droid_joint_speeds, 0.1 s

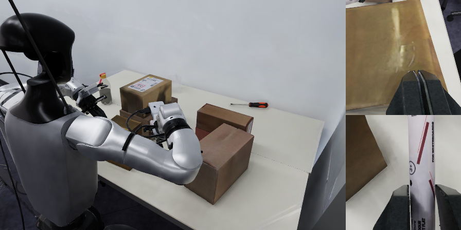R joints -34 -71 17 -34 79 63 5, 263 -106 121, 41 54 -73, 79 -61 -1, 15. L joints -30 79 -24 -30 -54 17 -56, 199 58 160, -5 -88 -47, -100 8 -5, 0. Camera -273 -499 595, 73 46 -51, 53 -85 1

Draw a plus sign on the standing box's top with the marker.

[-0.10, 0.02, -0.24, 0.01, 0.06, -0.21, 0.24, 1.00, 0.06, -0.03, -0.03, 0.04, 0.08, -0.06, -0.01, 1.00]
